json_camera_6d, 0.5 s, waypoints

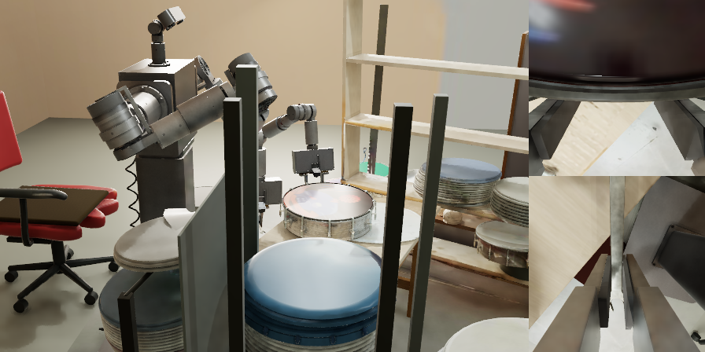R -20 163 1943, -1 96 29, -98 6 -21, 6. L 192 54 2178, 7 99 12, -98 9 -17, 49. Camera 861, 0 -94 -34
{"right": {"position": [-0.020, 0.163, 1.943], "rotation": [0.215, 0.287, -0.933, -0.977, 0.058, -0.207], "gripper": 0.006}, "left": {"position": [0.192, 0.054, 2.178], "rotation": [0.178, 0.108, -0.978, -0.982, 0.089, -0.169], "gripper": 0.049}}

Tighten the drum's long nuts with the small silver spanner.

{"right": {"position": [-0.008, 0.160, 1.953], "rotation": [-0.701, 0.158, -0.695, -0.710, -0.241, 0.662], "gripper": 0.002}, "left": {"position": [0.188, 0.064, 2.185], "rotation": [0.160, 0.075, -0.984, -0.986, 0.063, -0.156], "gripper": 0.080}}
